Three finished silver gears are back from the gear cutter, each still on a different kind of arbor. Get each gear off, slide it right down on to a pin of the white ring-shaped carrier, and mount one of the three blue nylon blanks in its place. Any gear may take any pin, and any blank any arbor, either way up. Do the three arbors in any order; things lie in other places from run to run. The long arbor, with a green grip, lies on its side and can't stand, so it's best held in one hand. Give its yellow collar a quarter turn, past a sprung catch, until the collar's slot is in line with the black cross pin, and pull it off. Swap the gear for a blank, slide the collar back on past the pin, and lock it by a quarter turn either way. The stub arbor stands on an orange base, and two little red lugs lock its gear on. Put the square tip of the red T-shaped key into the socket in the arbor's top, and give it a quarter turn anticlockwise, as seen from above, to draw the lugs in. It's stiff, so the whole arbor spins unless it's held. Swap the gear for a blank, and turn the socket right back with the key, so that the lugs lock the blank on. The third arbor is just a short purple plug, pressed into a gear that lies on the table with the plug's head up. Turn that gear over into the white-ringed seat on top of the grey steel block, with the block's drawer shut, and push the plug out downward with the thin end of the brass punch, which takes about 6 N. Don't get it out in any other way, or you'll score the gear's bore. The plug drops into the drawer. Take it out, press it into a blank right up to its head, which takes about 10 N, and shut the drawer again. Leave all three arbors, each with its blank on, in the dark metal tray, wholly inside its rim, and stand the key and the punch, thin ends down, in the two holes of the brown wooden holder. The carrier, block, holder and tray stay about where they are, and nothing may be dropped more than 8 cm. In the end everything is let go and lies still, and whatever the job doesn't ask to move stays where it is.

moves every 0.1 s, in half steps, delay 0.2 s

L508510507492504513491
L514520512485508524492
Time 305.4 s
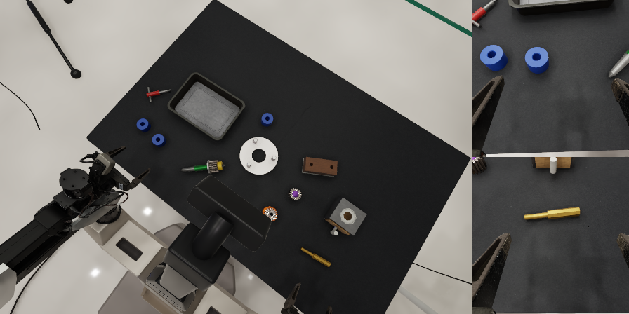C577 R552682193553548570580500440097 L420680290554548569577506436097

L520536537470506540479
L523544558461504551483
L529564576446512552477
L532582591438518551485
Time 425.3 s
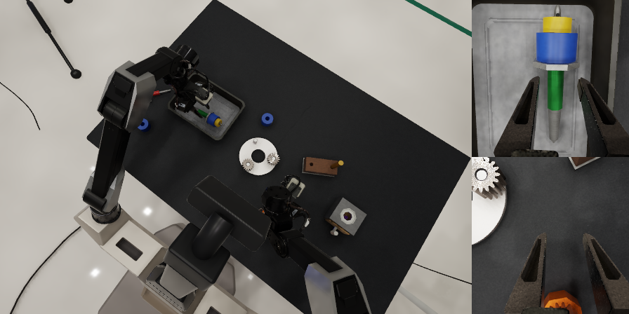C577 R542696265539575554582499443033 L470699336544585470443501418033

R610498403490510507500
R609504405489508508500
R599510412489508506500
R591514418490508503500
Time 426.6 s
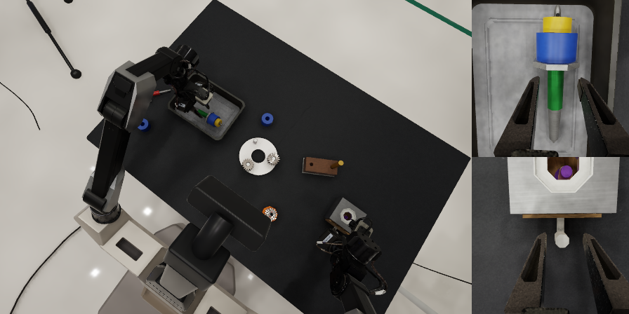C577 R580700234533585541579499439033 L470699336544585470443501418033

R498526494
R500508500500500500492
R501500502502500499492
R499500498500500500470
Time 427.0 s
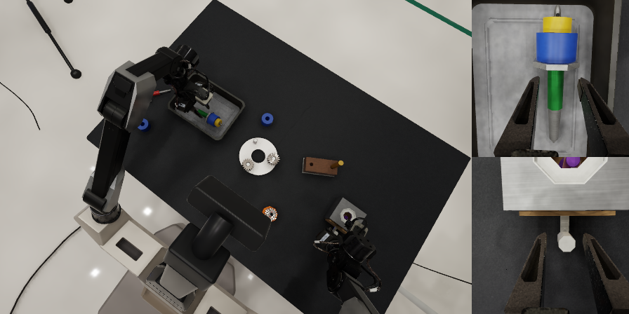C577 R579706233531586541579500439032 L470699336544585470443501418033

R499500498500500500473
R499500498500500500487
R499500498500500500488
R499500498500500500488
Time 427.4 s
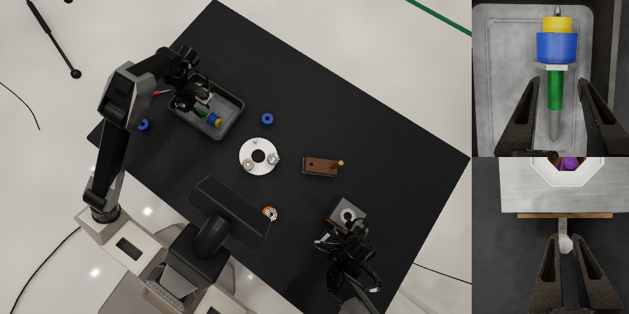C577 R579706233532585541579500439012 L470699336544585470443501418033

R499500498500500500488
R495500496
R492498493
R479500475
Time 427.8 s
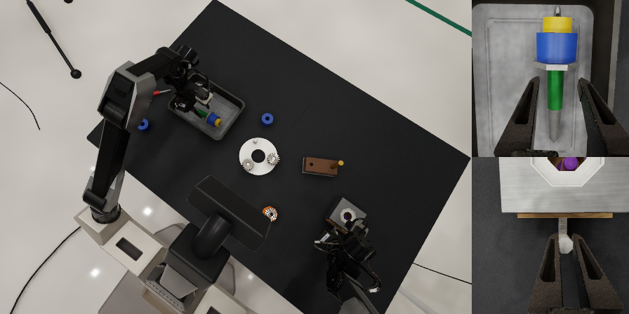C577 R579706233532585541579500439013 L470699336544585470443501418033

R470502463498500501490
R476502471
R478500474
R478500474
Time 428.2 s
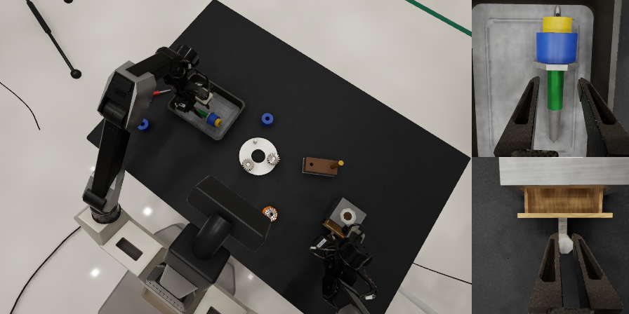C577 R576706229532585541579500439013 L470699336544585470443501418033

R477502472
R484500482
R486500485
R488500487
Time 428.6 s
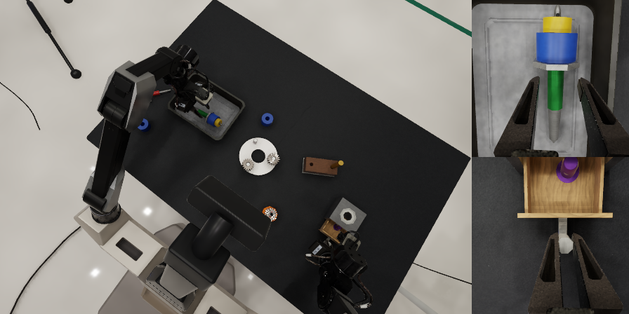C577 R573706225532585541579500439013 L470699336544585470443501418033

R486500485
R488500487
R488500487
R489500486
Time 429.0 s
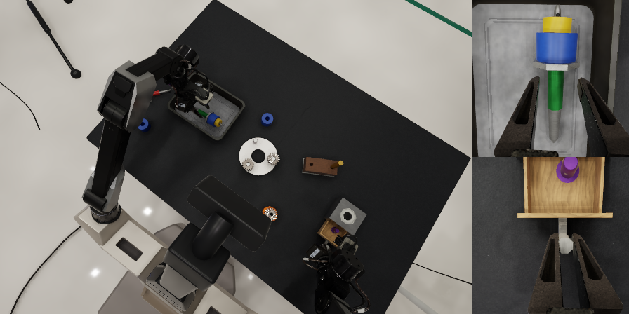C577 R571706222532585541579500439013 L470699336544585470443501418033

R493500490
R495500496
hold
hold
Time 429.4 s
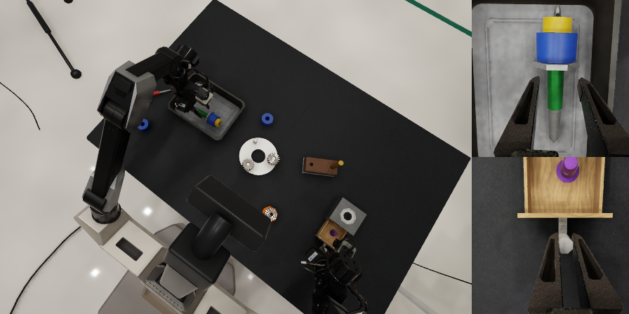C577 R569706220531586541579500439013 L470699336544585470443501418033

hold
R499500498502498499521
R499500498502498499521
R500500500500500500517
R504498502
R504498502
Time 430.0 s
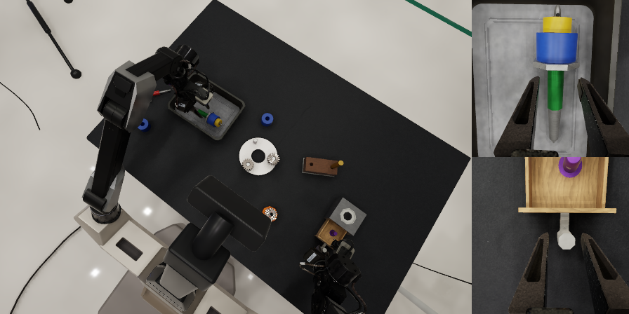C577 R568707220530586541580500440031 L470699336544585470443501418033

R504498502
hold
hold
hold
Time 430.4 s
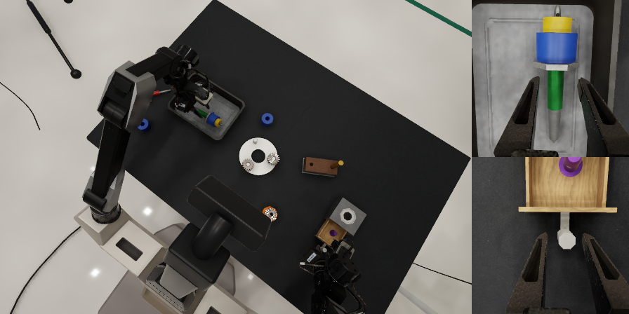C577 R568707220530586541580501440032 L470699336544585470443501418033

R505476506503500498500
R510452513506500495500
R510442517508504497500
R506448515506508498500
R508456521503522500500
